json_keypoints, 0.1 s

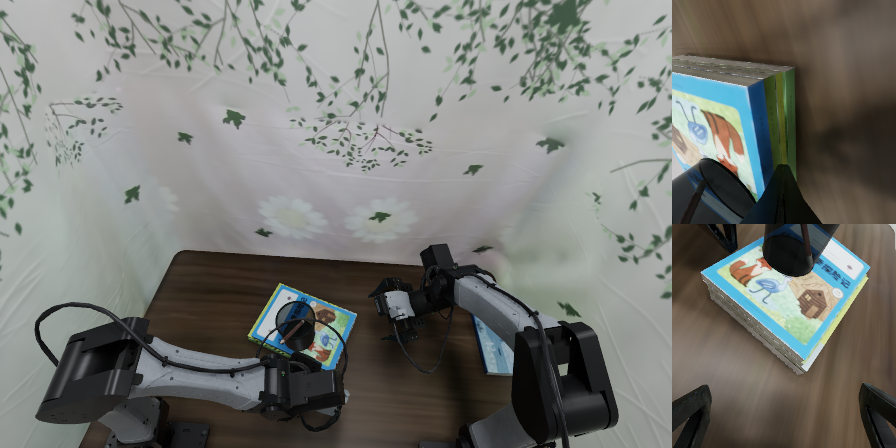R 261 -134 115, -2 74 -67, 90 31 32, 97. L 150 28 52, 58 -10 -81, -76 31 -58, 0. Camera -112 -33 826, 68 2 -73, 6 -100 3
{"right": {"points": [262.7, -222.7, 195.6, 208.2, -152.1, 96.2, 313.2, -115.7, 133.7]}, "left": {"points": [80.4, 40.4, 149.0, 142.1, 31.4, 46.0, 157.2, 25.2, 57.5]}}

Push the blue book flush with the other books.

{"right": {"points": [262.7, -222.6, 195.5, 207.9, -152.0, 96.0, 313.7, -115.5, 133.8]}, "left": {"points": [86.9, 39.3, 149.0, 148.5, 30.4, 45.9, 163.6, 24.2, 57.4]}}
